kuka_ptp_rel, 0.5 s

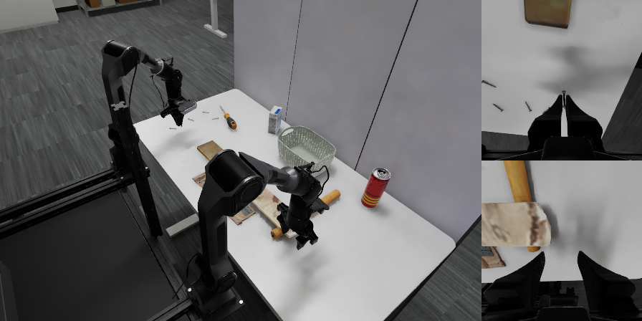R joints 0 92 -48 -1 50 0, 259 -307 72, -1 1 -100, -1 -100 -1, 56. L joints 22 94 -49 -2 46 109, 252 404 67, 1 0 -100, -99 -14 -1, 5. Camera -171 -643 840, 43 61 -67, 82 -58 1

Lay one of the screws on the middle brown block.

R: GRIP(55.6)
L: PTP_REL {A1 -4.79, A2 -2.17, A3 2.93, A4 -0.28, A5 -0.96, A6 -10.48}
L: GRIP(0.0)
